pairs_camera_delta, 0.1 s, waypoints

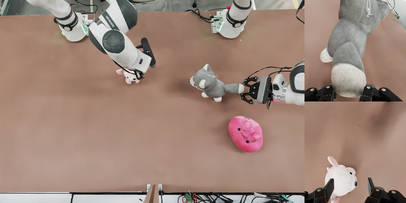R -64 -160 891, 16 6 99, 37 92 -12, 66. L 454 -68 967, -64 -16 75, 15 -99 -8, 42. Camera 1041, -3 -34 -94

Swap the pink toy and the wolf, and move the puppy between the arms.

R: position x=-2 y=-20 z=+24 rotation rx=-4.2 ry=-8.5 rz=-7.7 grip=+1 | L: position x=+36 y=+9 z=+24 rotation rx=+1.0 ry=-0.3 rz=+1.3 grip=-39
